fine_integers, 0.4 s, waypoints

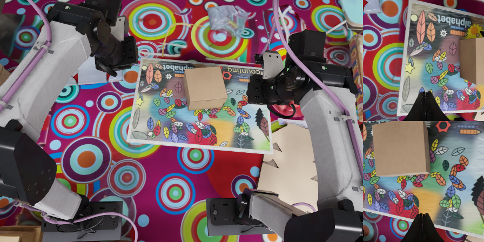R 295 -230 403, 40 19 -90, 4 -98 -19, 0. L 383 97 405, 32 -24 -92, 3 -97 26, 0. Camera 1 1 944, 37 -7 -93, -3 -100 7
29525,-23046,40288,-28813,38,-6069,0,38268,9654,40474,28483,1084,4649,0

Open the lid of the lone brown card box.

31807,-18193,31697,-27048,-318,-5153,0,47039,-4189,33839,26073,2073,2933,0
